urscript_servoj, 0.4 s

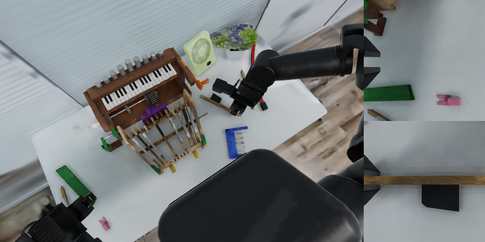R joints -75 -66 112 -104 -99 53 -22, 309 -337 16, 0 0 -100, 50 -87 0, 12. L joints -68 97 -97 -136 -53 -24 -44, 285 310 152, 32 -12 -94, -15 97 -17, 15. Camera 163 28 848, 26 -16 -95, -52 -85 0
servoj([-1.3109, -1.1453, 1.9492, -1.8124, -1.7238, 0.9323, -0.3755]) # right
rq_move(227) # right
servoj([-1.1934, 1.6903, -1.6882, -2.3691, -0.9273, -0.4175, -0.7676]) # left
rq_move(219) # left

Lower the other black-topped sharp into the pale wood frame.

servoj([-1.3718, -1.2333, 1.9295, -1.9132, -1.7665, 1.0035, -0.4154]) # right
rq_move(255) # right
rq_move(222) # left
